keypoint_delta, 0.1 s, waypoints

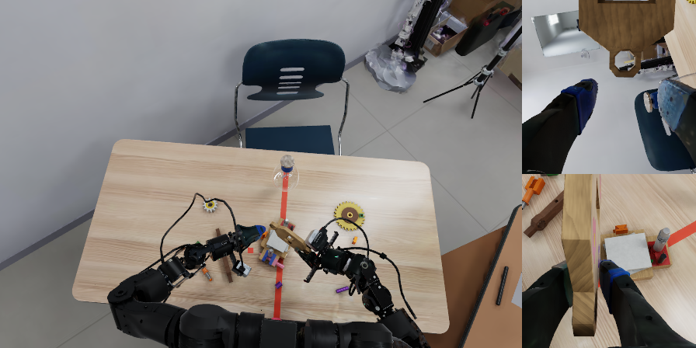R 118 1055 282, -70 57 43, 57 9 82, 10. L 12 1014 317, 90 16 41, -19 98 4, 43. Camera 1249, 1 90 44, 100 -1 0

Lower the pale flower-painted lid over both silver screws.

R500500499506501510495499494 L493498496499505501499496502
